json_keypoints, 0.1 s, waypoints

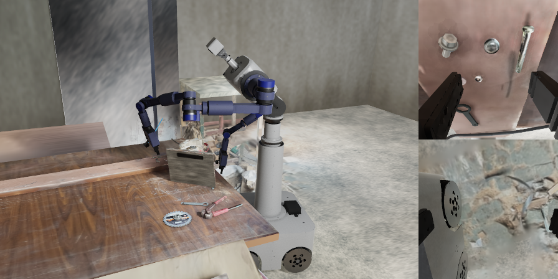R 227 -421 -327, 14 1 -99, -3 -100 -1, 82. L 685 156 78, -27 -8 -96, 27 -96 0, 45. Base. Camera 609 2146 867, -11 -93 -34, -99 11 0
{"right": {"points": [209.5, -422.3, -208.7, 228.4, -370.1, -326.6, 225.2, -472.1, -328.2]}, "left": {"points": [717.3, 165.4, 193.1, 694.2, 124.8, 77.9, 676.5, 187.1, 77.7]}, "base": [0.0, 0.0, 0.000]}

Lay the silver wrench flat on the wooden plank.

{"right": {"points": [209.6, -422.1, -208.7, 228.8, -370.0, -326.7, 225.6, -471.9, -328.1]}, "left": {"points": [719.9, 164.9, 203.7, 698.1, 123.7, 88.4, 679.9, 186.8, 88.0]}, "base": [0.0, 0.0, -0.001]}
